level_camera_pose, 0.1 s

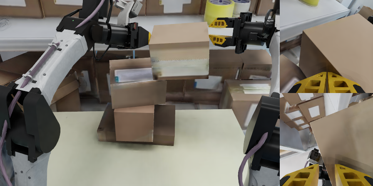R 203 289 678, -79 18 59, -2 95 -32, 18. L 24 327 707, 85 31 43, 53 -41 -75, 0. Camera 740, 0 60 80, 100 0 0
R551572420421518559498595468018 L506582427585531543553459425000

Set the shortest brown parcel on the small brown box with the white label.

R538567423416514552500597474018 L501571420592520534539459417000
